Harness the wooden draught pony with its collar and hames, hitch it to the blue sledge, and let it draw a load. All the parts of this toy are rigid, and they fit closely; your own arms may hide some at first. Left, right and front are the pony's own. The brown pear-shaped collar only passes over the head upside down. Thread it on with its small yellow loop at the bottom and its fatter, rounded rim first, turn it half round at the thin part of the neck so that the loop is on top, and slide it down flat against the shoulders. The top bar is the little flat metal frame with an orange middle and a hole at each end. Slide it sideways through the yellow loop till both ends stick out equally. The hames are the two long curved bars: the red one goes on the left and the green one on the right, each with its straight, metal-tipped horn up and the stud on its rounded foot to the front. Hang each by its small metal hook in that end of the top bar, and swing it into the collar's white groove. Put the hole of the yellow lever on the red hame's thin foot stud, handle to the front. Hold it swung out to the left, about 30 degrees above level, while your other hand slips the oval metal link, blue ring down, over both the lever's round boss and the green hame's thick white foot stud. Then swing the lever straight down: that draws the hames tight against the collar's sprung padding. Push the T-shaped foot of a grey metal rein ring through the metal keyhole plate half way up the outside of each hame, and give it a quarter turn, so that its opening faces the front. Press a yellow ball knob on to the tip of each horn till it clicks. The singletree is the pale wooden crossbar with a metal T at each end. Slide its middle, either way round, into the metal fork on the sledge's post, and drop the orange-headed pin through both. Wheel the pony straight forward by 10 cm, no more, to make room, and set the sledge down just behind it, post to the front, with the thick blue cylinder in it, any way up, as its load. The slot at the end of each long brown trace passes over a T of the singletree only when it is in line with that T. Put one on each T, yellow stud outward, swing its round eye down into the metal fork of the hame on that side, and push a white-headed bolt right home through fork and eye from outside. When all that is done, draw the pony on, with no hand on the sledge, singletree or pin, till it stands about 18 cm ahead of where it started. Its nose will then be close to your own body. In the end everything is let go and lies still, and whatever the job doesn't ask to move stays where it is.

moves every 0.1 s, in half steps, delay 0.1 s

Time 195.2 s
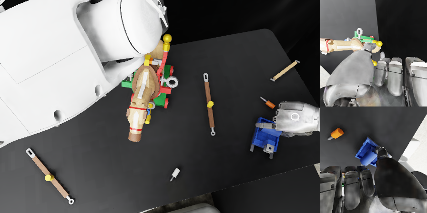C571 R590666294508599512592498461060e638568228 L486595327453575546571501571031e441530233

hold
hold
R500498500500500500514
R500498500500500500512
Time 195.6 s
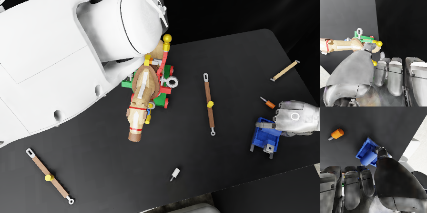C571 R590666294508599513592498461060e638568228 L486595327453575546571501571031e441530233

R500500500500500500510
hold
hold
hold
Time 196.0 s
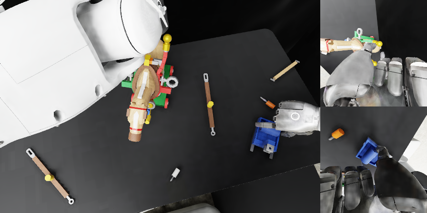C571 R590666294508599513592498461066e638567228 L486595327453575546571501571031e441530233

hold
R499486498
R497472495
R497456495
R496444493
R501466496
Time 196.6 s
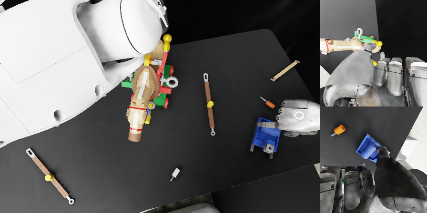C571 R589659293507599512592498461066e639566225 L486595327453575546571501571031e441530233

R502492500
hold
hold
R501508537503516497460
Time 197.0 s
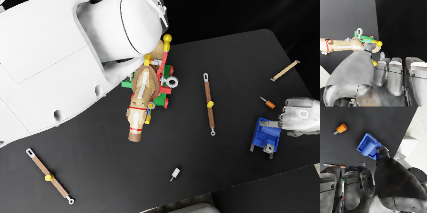C571 R589656293507599513592498461066e640565223 L486595327453575546571501571031e441530233

R501514577508532494460
R500520599514536487482
R503526610518538480500
R508526607525534473500
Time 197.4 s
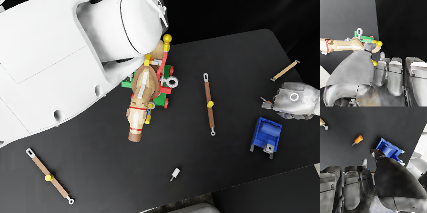C571 R591660311519597517580495440026e635567232 L486595327453575546571501571031e441530233

R513526602529530466500
R519522587530522462500e444510568
R520518577533516461500e438508565
R524510570535512461500
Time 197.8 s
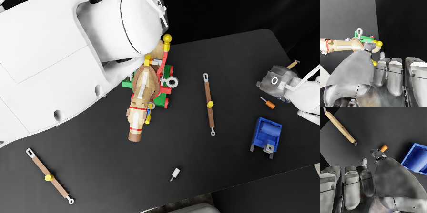C571 R596665331548582531564492423026e625571246 L486595327453575546571501571031e441530233

R523514555533506459500
R526516537533502459500
R524518527533498461500e440528534
R514512512518498478500e459512525
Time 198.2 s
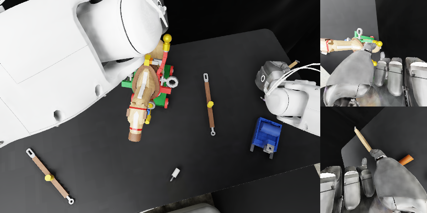C571 R602668342571553546557494418026e615577254 L486595327453575546571501571031e441530233

R494498507505498495500
R500498502
hold
hold
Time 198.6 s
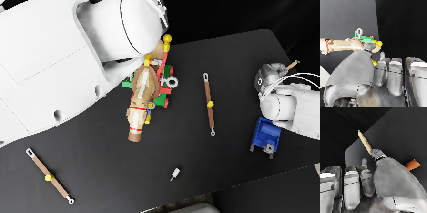C571 R602668343574546549558495418026e610579257 L486595327453575546571501571031e441530233

hold
R511514507
R521526514498498500500
R518528509498498501494
R513522505500500500494e474508512
R509518504e474502514
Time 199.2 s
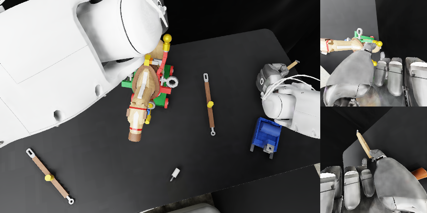C571 R606673345574547549558494419021e608582257 L486595327453575546571501571031e441530233

R502508509
R501508502
R500506500
R500504500500500502481
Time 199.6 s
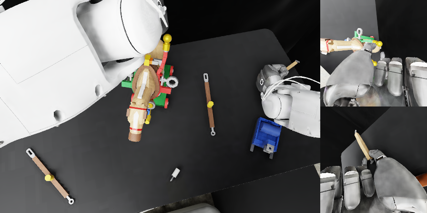C571 R607675346574546549558494419020e604583258 L486595327453575546571501571031e441530233

R500502500500500502481
R500502498498500500493
R500502498498500500493
R500502498500500500493
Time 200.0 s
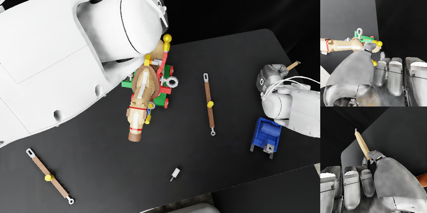C571 R607675346573547549558495419009e604582258 L486595327453575546571501571031e441530233

R500484500
R500468500
R501446502e515448506
R502436500e517436504
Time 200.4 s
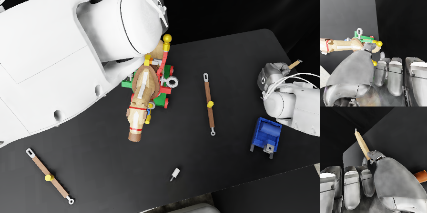C571 R607671346573547549558494419009e606579259 L486595327453575546571501571031e441530233

R500456506
R503488505
R502498500
hold
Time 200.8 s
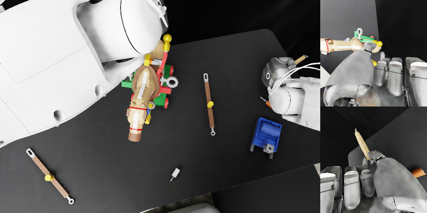C571 R607664346573547549558495419009e609572259 L486595327453575546571501571031e441530233

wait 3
R492486500495516519493
R484474500491532537493
R484466500491534543493
R483466496489534545493
R483466494489532545493
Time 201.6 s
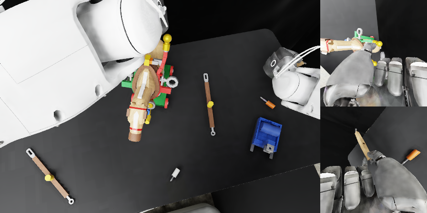C571 R605658346566569530539502408009e612567257 L486595327453575546571501571031e441530233

R482464491489530545493
R483464487488528547493
R483466485488526548493
R484468482488526548493
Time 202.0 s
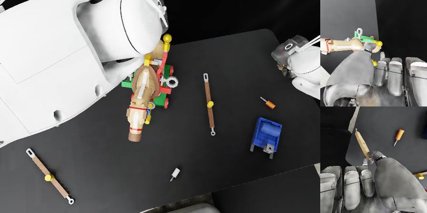C571 R602651344542590510517503401009e619564253 L486595327453575546571501571031e441530233

R483468479488526548493
R484468475485522550493
R485470471485520550493
R486476467485522550493
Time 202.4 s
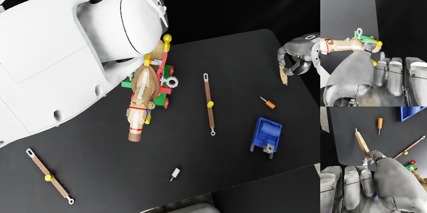C571 R600645339505600495499495400009e625562247 L486595327453575546571501571031e441530233

R486478464485520550493
R488482458483518549493
R487486455481520549493
R487492451481520549493
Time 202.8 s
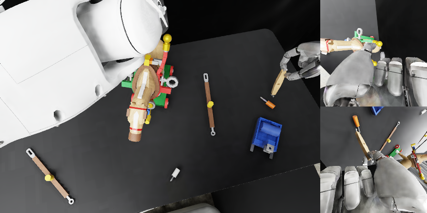C571 R598641331466593485488480403009e632563239 L486595327453575546571501571031e441530233

R490496448481518551493
R494502443480520548493
R495506439478520546493
R496510435476520546493
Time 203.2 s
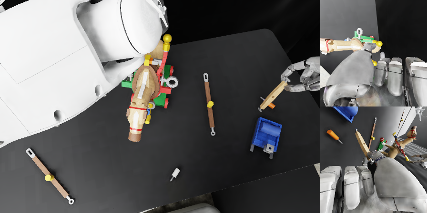C571 R596643319432570480485460409009e636565231 L486595327453575546571501571031e441530233

R498512434474522545493
R501516430472526545493
R502518428473526543493
R504520429473528541493
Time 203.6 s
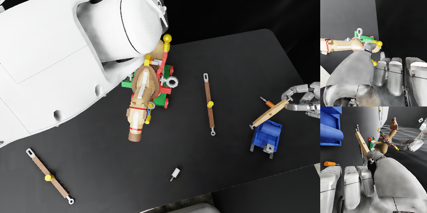C571 R595647303409538484488439422009e640566224 L486595327453575546571501571031e441530233

R504520429472530538493
R505522431470532536493
R505524431469534533493
R503526431470536530493
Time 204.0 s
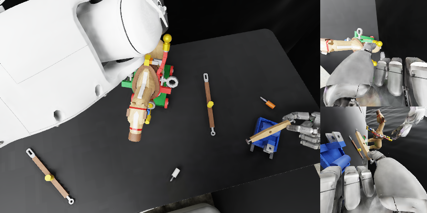C571 R595653287400508502492420440009e642566218 L486595327453575546571501571031e441530233

R504526435470536528493
R505530437467538525493
R503532441468540521493
R503534447467542516493
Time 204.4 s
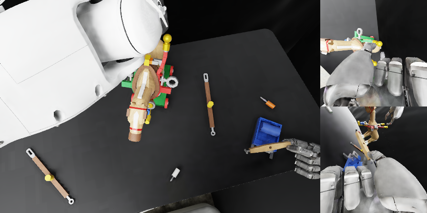C571 R594659271405492531496407463009e643565214 L486595327453575546571501571031e441530233

R503536453466544514493
R503536464468544511493
R503536472469544507493
R503530480474536504493
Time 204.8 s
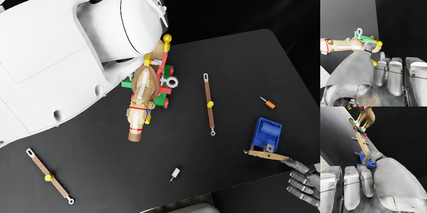C571 R594667261422495563497401489009e643565213 L486595327453575546571501571031e441530233

R503524486479530503493
R501512494487516501493
hold
hold
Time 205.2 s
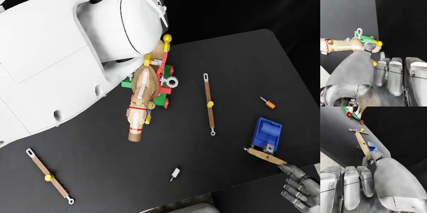C571 R594670258434503576498400502009e643566214 L486595327453575546571501571031e441530233

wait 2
R500500502
R501500504500500502493
R502500507
R502498507
R501498504
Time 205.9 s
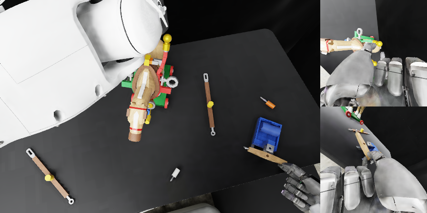C571 R594670259434503575498400502009e643566214 L486595327453575546571501571031e441530233

hold
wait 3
R503500505500498502493
R504500509
R502500509
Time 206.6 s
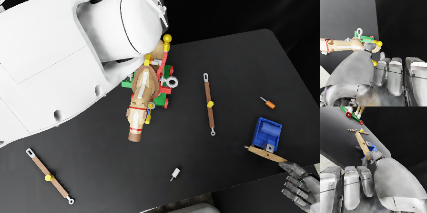C571 R595670260434502575499400502009e643566213 L486595327453575546571501571031e441530233

R502500507
R502500507
R502500507
R501500504
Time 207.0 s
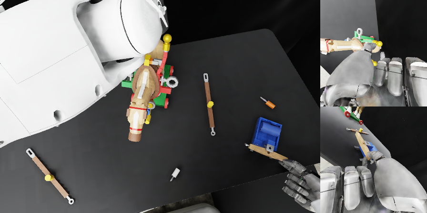C571 R595670261434502575499400502009e643566214 L486595327453575546571501571031e441530233

R501500504
R502500507
R502500507
R500500506
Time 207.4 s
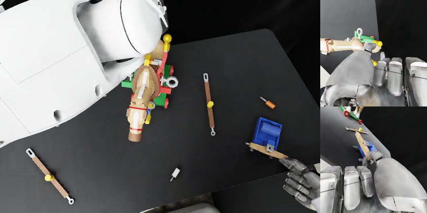C571 R596670262434502575499400502009e643566214 L486595327453575546571501571031e441530233

R500500506
R502500507
R502500507
R501500504
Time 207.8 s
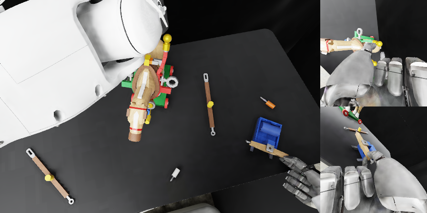C571 R596670264434502575499400502009e643566214 L486595327453575546571501571031e441530233

hold
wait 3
R500500502500500500516
R500500502500500500516
R500500500500500500512
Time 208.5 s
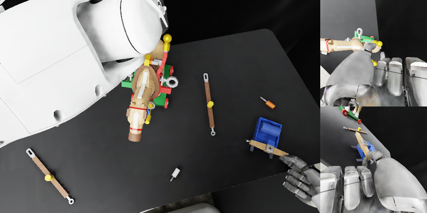C571 R596670264434502575499400502014e643566214 L486595327453575546571501571031e441530233

hold
hold
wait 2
R511500488
R520500478
